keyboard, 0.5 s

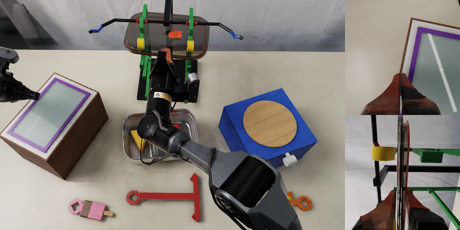R -13 597 527, 10 -1 99, 0 100 1, 14. L -390 658 447, 11 91 40, 97 0 -25, 0. Camera 849, 0 86 50, 100 0 0

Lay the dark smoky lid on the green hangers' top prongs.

R> d1 x14
